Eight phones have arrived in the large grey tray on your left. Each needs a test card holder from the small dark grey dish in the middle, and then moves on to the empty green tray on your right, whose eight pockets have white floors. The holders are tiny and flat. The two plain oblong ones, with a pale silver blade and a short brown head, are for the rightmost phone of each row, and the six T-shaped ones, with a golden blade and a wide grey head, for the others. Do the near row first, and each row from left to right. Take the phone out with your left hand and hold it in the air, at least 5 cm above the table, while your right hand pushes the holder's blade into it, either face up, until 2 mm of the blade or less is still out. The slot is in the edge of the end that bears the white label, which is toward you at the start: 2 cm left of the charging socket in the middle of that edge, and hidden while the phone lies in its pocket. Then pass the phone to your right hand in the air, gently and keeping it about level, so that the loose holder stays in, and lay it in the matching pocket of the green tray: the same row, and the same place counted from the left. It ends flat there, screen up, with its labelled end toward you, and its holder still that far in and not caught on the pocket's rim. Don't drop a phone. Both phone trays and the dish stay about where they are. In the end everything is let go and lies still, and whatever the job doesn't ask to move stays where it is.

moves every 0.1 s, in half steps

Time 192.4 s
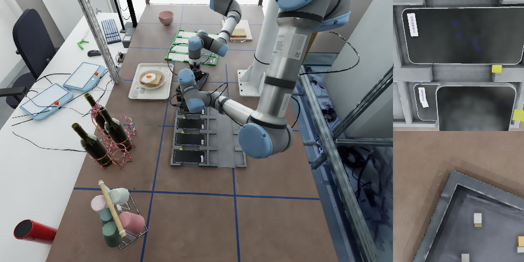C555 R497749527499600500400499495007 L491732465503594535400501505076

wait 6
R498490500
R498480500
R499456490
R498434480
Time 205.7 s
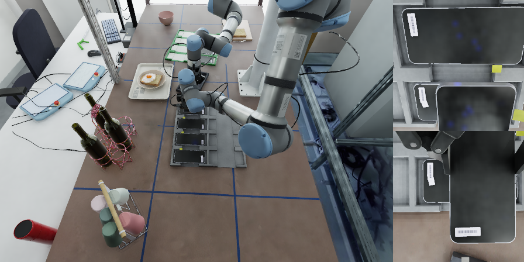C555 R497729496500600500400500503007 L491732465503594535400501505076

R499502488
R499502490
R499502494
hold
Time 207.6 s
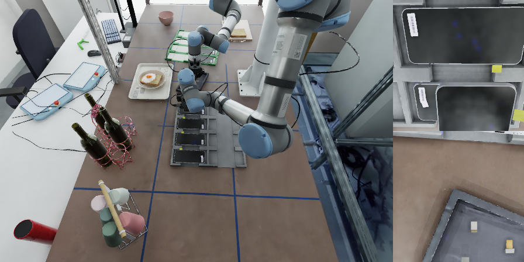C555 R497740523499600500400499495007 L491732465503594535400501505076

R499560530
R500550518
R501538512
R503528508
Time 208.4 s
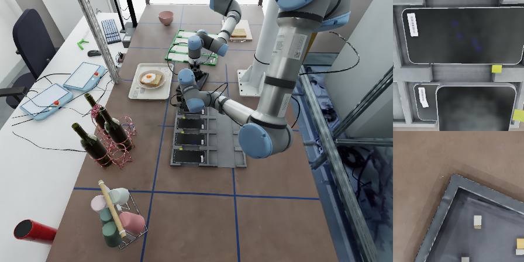C555 R497748527499600499400499493007 L491732465503594535400501505076

R500504504502500500508
R500502504502500500508
R500502502502500500508
R500500502500500500508
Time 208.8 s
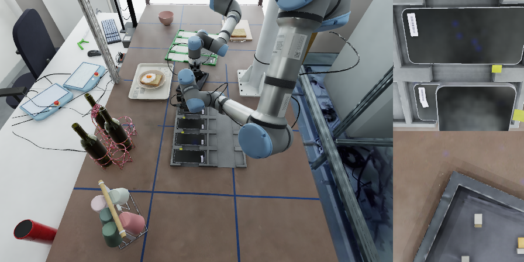C555 R497749527499600500400499494014 L491732465503594535400501505076

hold
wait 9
R500500502
R499502506
R499502506
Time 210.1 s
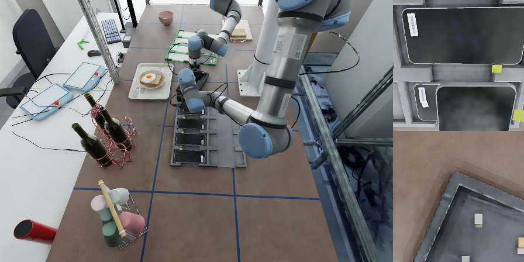C555 R497749527499600500400499493015 L491732465503594535400501505076

R498502504
R498504502
R498504502
hold
R498504502
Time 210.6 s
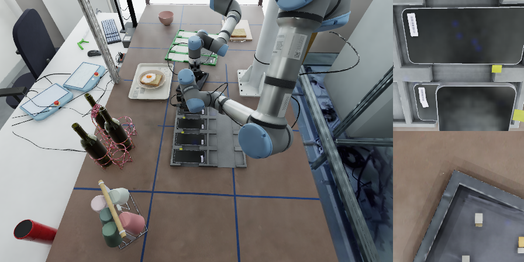C555 R497749527499600499400499493015 L491732465503594535400501505076

R498504502
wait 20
R498500502
hold
hold
hold
hold
hold
hold
hold
hold
hold
hold
hold
hold
hold
hold
hold
hold
hold
R498498502
R498498502
R498498502
R498498502
hold
hold
hold
hold
hold
hold
hold
hold
hold
hold
hold
R500502498
hold
hold
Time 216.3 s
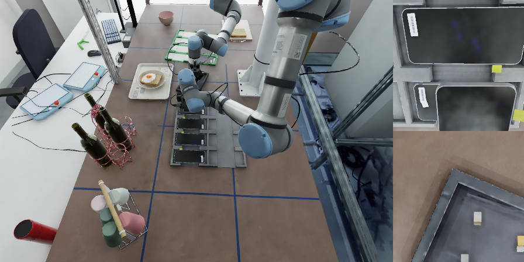C555 R497749528499600499400499493015 L491732465503594535400501505076

hold
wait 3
R502500500500500500492
R502500500500500500492
R502500500500500500492
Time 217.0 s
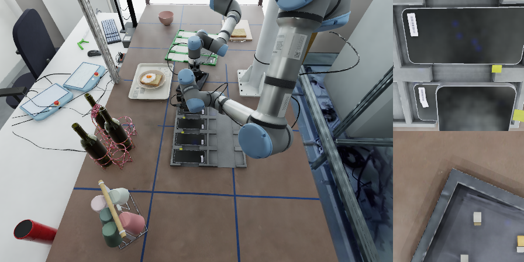C555 R497749528499600499400499493011 L491732465503594535400501505076

hold
R502498502
hold
hold
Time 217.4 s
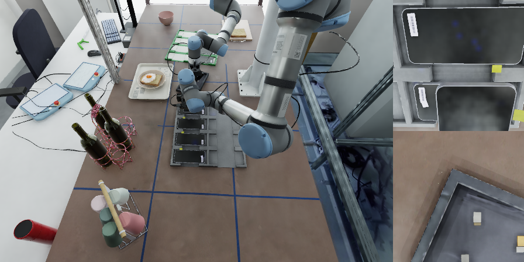C555 R497749528499600499400499493007 L491732465503594535400501505076

hold
hold
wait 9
R500490500
R500480500
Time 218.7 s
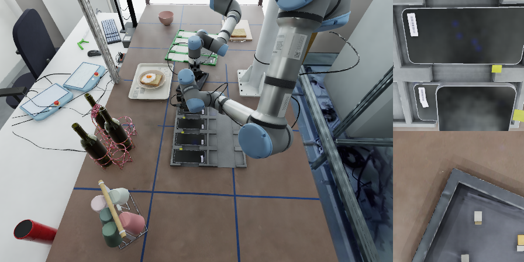C555 R497748528499600500400499494007 L491732465503594535400501505076

R501456490
R500432480500502500500
R499422442500506498500
R497416406500512498500
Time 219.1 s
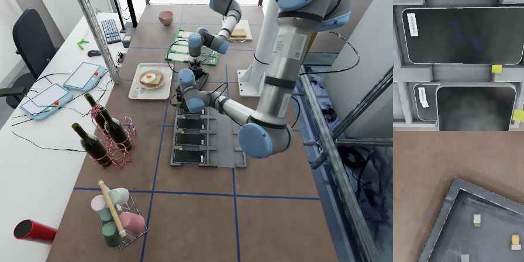C555 R497742525499600500400499494007 L491732465503594535400501505076

R499418378500514498500
R501422359500516498500
R504436367500514498500
R505444377500512498500
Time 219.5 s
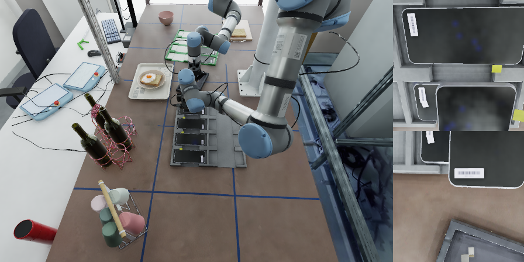C555 R497733510500600500400500500007 L491732465503594535400501505076

R501462405500510498500
R501474430500506500500
R499486450
R499492464
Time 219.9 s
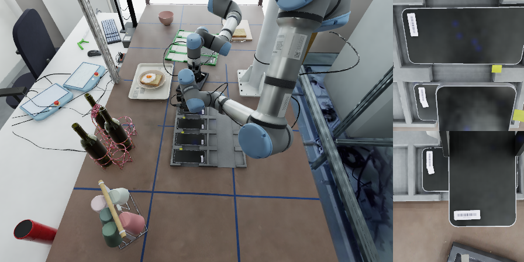C555 R497730501500600500400500503007 L491732465503594535400501505076

R499496472
R498496476
R499498484
R499498488
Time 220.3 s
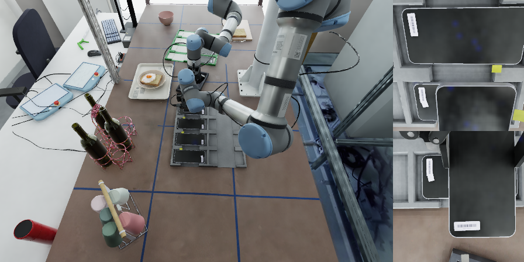C555 R497729498500600500400500504007 L491732465503594535400501505076

R499498492
R500498496
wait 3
R499498494
R499498490
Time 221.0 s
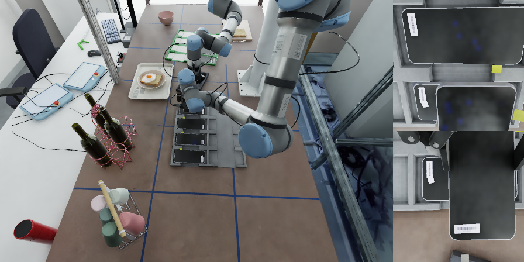C555 R497729497500600500400500504007 L491732465503594535400501505076

R501498488
R501498486
R501500488
R499500492
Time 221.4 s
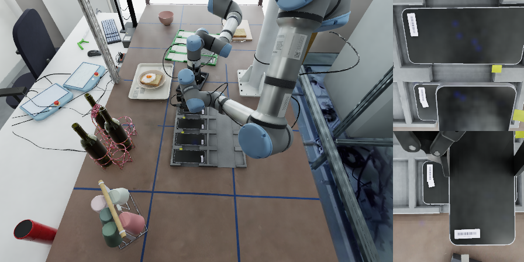C555 R497729495500600500400500504007 L491732465503594535400501505076

R500500496
hold
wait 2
R500502498
R499502494
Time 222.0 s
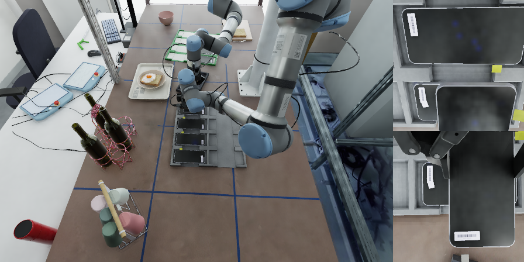C555 R497729495500600500400500504007 L491732465503594535400501505076

R499502492
R499502490
R499500488
R499500488
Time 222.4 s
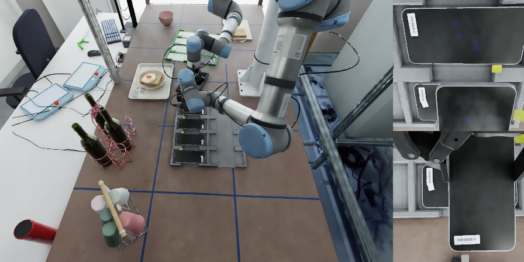C555 R497729494500600500400500504007 L491732465503594535400501505076

R499500488
R501500488
R501500492
R499500494
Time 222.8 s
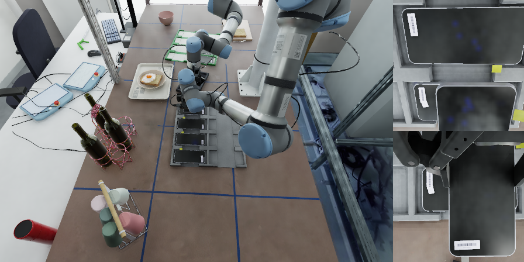C555 R497729492500600500400500504007 L491732465503594535400501505076

hold
hold
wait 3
R500500496
R501500492
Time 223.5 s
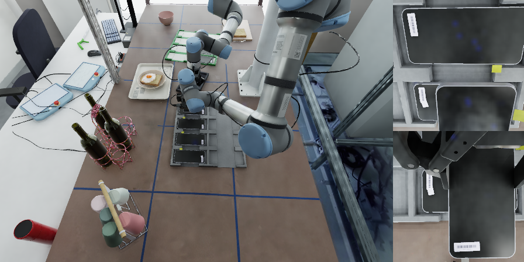C555 R497729492500600500400500504007 L491732465503594535400501505076

R501500488
R501500484
R501500488
R499500490
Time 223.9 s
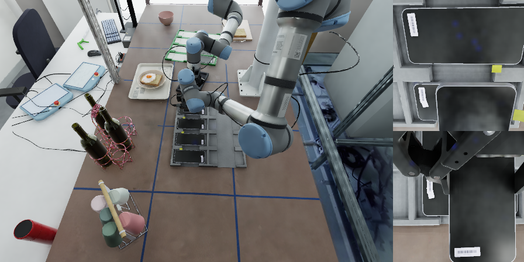C555 R497729490500600500400500504007 L491732465503594535400501505076

R499500494
hold
R500500498500500500540
R500500498500500500540
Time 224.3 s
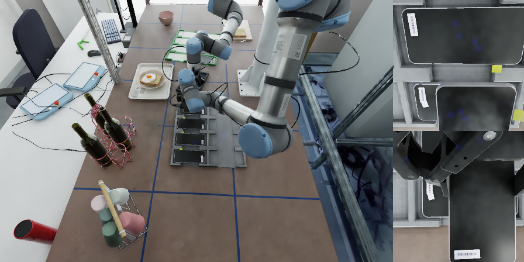C555 R497729490500600500400500504007 L491732465503594535400501505076

R500500500500500500540
R500500500500500500540
R501500510498500500540
R500500520498500500540
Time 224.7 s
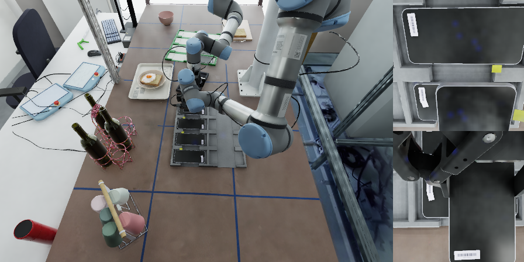C555 R497729490500600499400500504047 L491732465503594535400501505076

R496504520484500499540
R490506521470500501540
R482510518450500501530
R475510514434502500515
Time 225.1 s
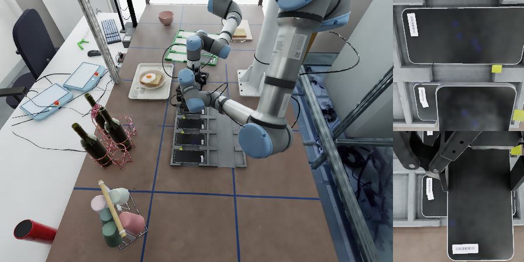C555 R496730491499600492400500503085 L491732465503594535400501505076

R475510512432502500500
R475508512432500500500
R481504512446500501500
R485502511458500502500
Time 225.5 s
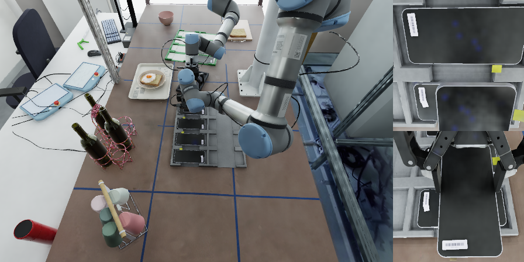C555 R494732492499593464400500504087 L491732465503594535400501505076

R491502509474500500500
R493502509484500499500
R495502509492500499500
R497502508
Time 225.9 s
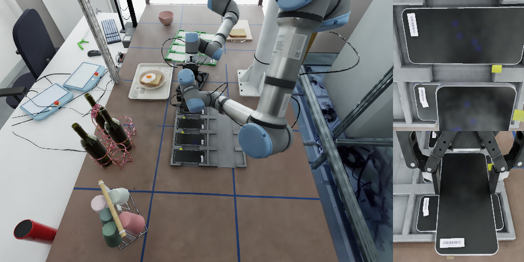C555 R493731492498589454400500504087 L491732465503594535400501505076

R497502506
R499502506
R498502504
hold
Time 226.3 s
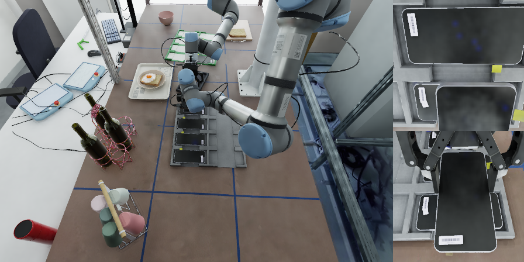C555 R492732493499588453400501504087 L491732465503594535400501505076

hold
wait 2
R501500484
R499500470500500498500
R498498432
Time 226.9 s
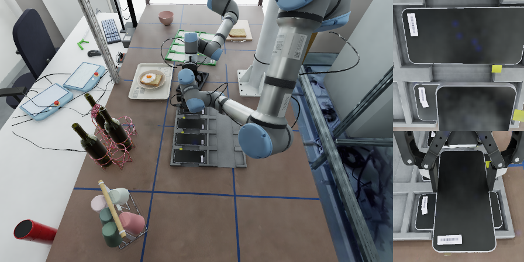C555 R492732492499589454400501504087 L491732465503594535400501505076

R497496400
R499496384
R501494381
R501494401
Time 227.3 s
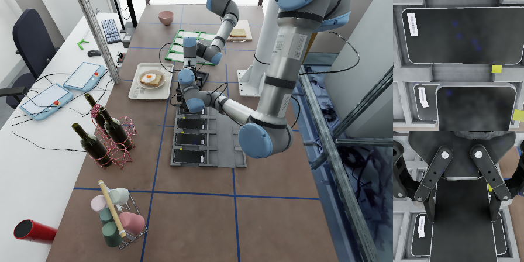C555 R491732480500589453400502504087 L491732465503594535400501505076

R501494422
R501496446
R503496466
R502498478
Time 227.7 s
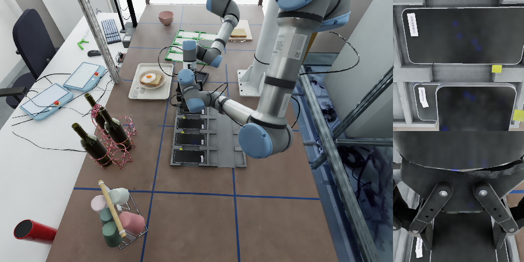C555 R491732473500589453400502504087 L491732465503594535400501505076

R503498486
R503498490498500500460
R503498492498500500460
R503498494498500500460
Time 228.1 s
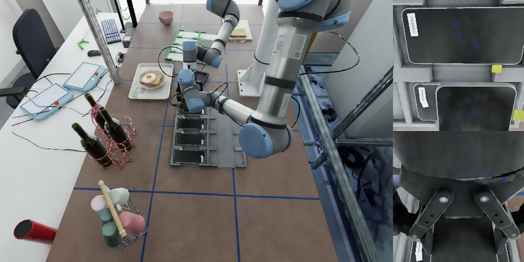C555 R491732472500588453400502504082 L491732465503594535400501505076

R504498496
R502498498500500500460
R502498498500500500460
R500498498500498500460
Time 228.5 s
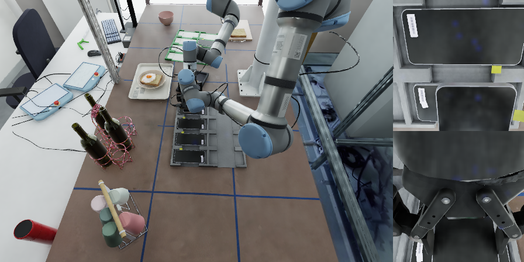C555 R491732472500588453400502504076 L491732465503594535400501505076

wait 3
L502498504
L502498504
L502498504
L502498504
L502498504
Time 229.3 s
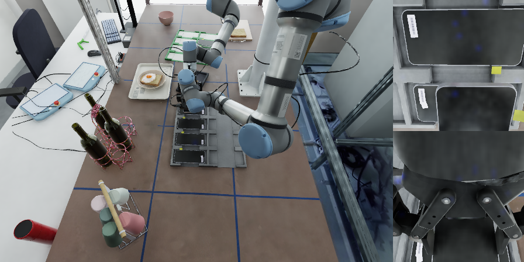C555 R491732472500588453400502504076 L491732465503594534400501504076

L502498504502502500514
L502498504502502500512
L502498504502502500512
L502498504502502500512
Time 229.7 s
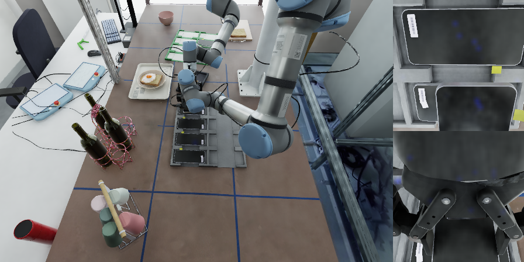C555 R491732472500588453400502504076 L491732465503594535400501505083

L500484498500500500510
L499472490
R503498512500502500490 L499448470500506500500
R506498522500506500490 L499428448500512500500
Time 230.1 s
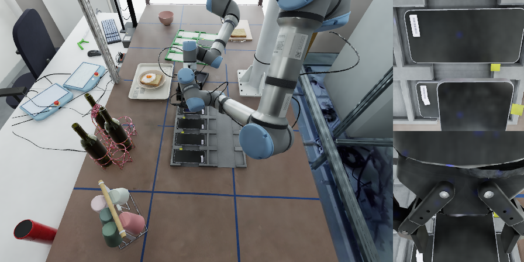C555 R491731472500588453400502504076 L491729464503594535400501506088

R511500553500514500490 L502440415500534500500
R516504583500520500490 L506458387498552500500
R526506624500530500490 L509480357498574502500
R533506658500538500490 L513498334498590502500
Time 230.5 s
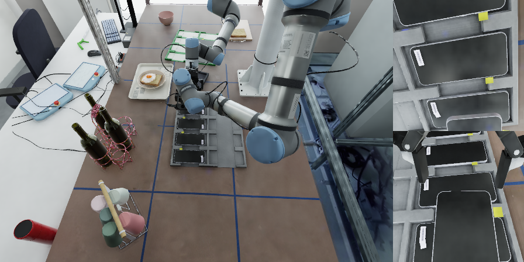C555 R493731478497588453400502509076 L491723454508594534402501521088

R540506689500546500490 L515508320498602502500
R544506709500552502490 L516516310498608500500
R547506723500554502490 L516520304500610500500
R547504729500556502490 L515520300500612500500
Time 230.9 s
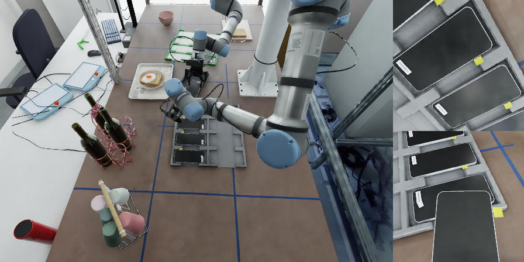C555 R498733504487588454405502531076 L493725431521594525423500564088

R548504733500556502490 L517520296500614500500
R548502735500556502490 L517522292500616500500
R548502735500556502490 L517520296500614500500
R548502735500558502490 L517520300500612500500
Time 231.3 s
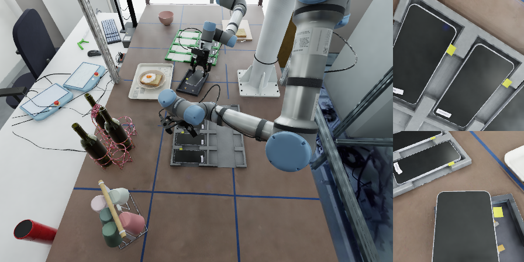C555 R504733532476588459415501552076 L494727408529595514458500591088

R548502735500558502490 L515518320500600500500
R550502734500558502490 L514516344500586500500
R550502734500558502490 L511512382500564500500
R550500734500556502490 L508508413498546500500
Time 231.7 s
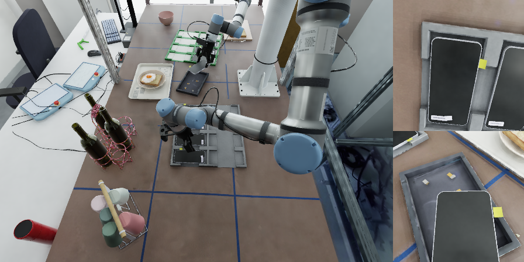C555 R510734560467588466430501571076 L496729390532595502494500600088

R548500735500556502490 L507506443498530500500
R548500735500556502490 L505502465498516500500
R548500735500556502490 L502502480498508500500
R548500735500556502490 L501500488
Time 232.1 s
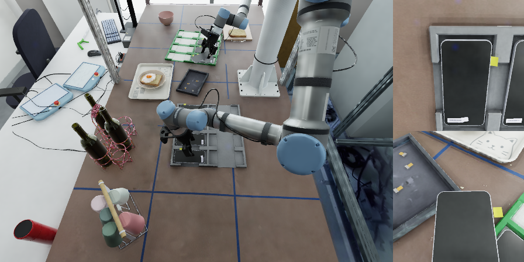C555 R516735588460588475448501585076 L496730385532595499503500600088

R548500733500558502490 L501500494
R548500733500558502490 L502500496
R548500733500558502490
R548500735500556502490
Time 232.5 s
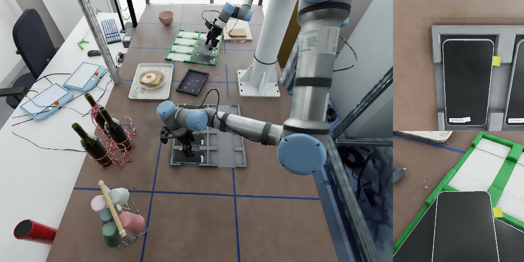C555 R522736616455588485470500595076 L497730384532595498504501600088

R548500735500556502490
R548500735500556502490
R547500729500556502490
R547500723500554502490
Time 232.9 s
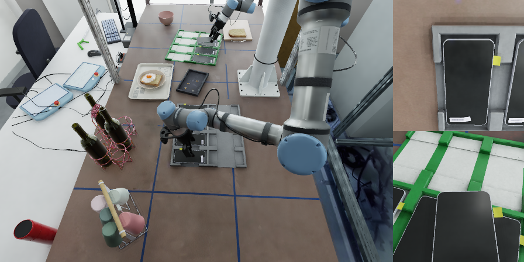C555 R528736644452588496493500600076 L497730384532595498504501600088

R543502703500550502490
R540506687502544502490
R533516658502536502490
R526524630502530502490
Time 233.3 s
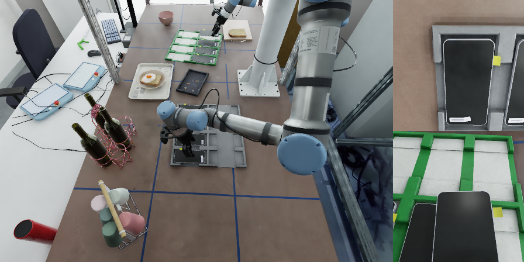C555 R533737665452588505511500599076 L497730384532595498504501600088

R517528591502520502490
R510530561500514502490
R505522536500508502490
R502514522
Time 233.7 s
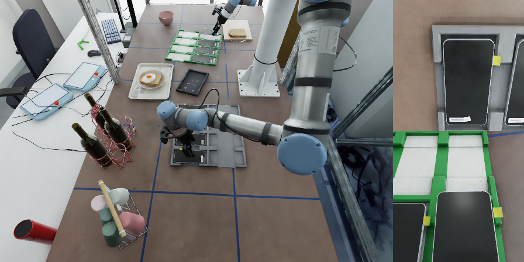C555 R535741675453588509519500598076 L497730384532595498504501600088

R501508512
R499502506
R498500504
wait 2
R498508502 L492514499
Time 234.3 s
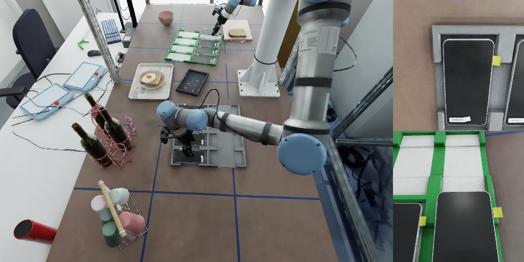C555 R535742676452587510520500598076 L497730384532595498504501600088

R500514502 L484526499
R500530502498500498490 L468560499
R502542500 L454590500502500500500
R502544500 L456604500
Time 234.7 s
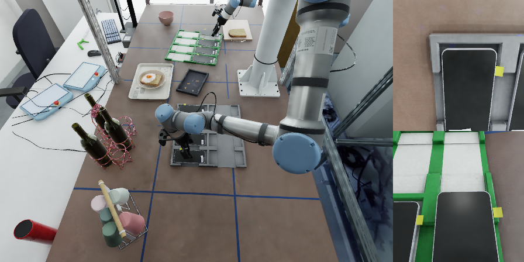C555 R535744676452587509520500598076 L493736384532595498504500600088

R502542500 L464610499
R502534500 L478592500
R502528498 L488576499
R502518498 L494550499
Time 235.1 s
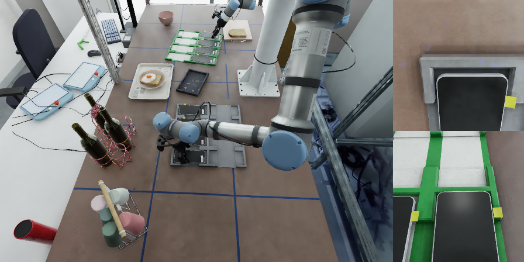C555 R535749677452587509520501598076 L490747384532595499504500600088

R504512498 L498530498
R504508498 L498516500
R504504498 L500508500
R504504498500500498514 L500504500500500500460
